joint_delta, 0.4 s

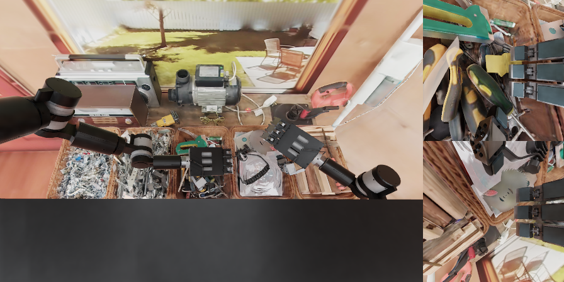R joints 69 -78 -63 -95 -71 -57 48, 379 -267 134, 34 -21 -92, -93 -25 -28, 51, tips -112 -61 134, -114 -118 133, -90 -138 134, -67 -158 127. L joints -136 -77 32 54 -69 34 -161, 294 -7 52, 14 19 -97, 68 -73 -5, 35, tips -112 67 130, -103 105 129, -80 126 129, -57 145 122. Torso joints 109. Base. Head 0 63. Camera 42 0 864, 45 -1 -89, 0 -100 1

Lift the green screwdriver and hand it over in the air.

R500500500500500500500499t500500500i500500500r500501500 L494475555478445531509499t500501499i500499500m500500500r500499500 B500500500
